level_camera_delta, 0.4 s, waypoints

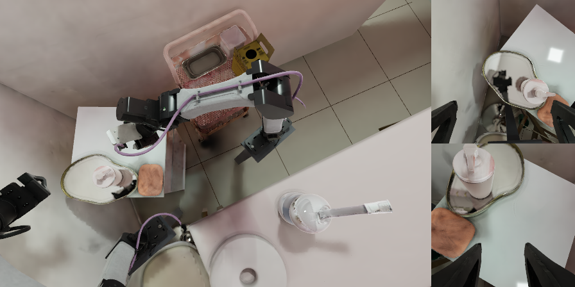R -243 693 138, -62 74 -25, -48 -10 87, 42. L -442 547 -22, -27 89 36, 78 -1 62, 89. Camera 969, 3 98 18, 100 -3 0

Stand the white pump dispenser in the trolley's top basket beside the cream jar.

R431499416481499510501 L500500500500500500501
